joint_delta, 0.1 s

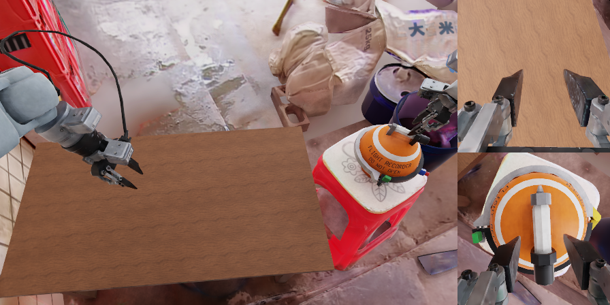R joints 73 45 -143 60 71 -13 -68, 539 -505 690, 13 17 -98, 81 -59 0, 44. L joints 97 48 -46 -93 -63 -11 68, 430 228 711, -12 -41 -91, -96 28 0, 39. Camera 103 31 1381, 50 -4 -87, -8 -100 0

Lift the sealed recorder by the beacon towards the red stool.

R531507485492487496463501 L500500500500500500500501
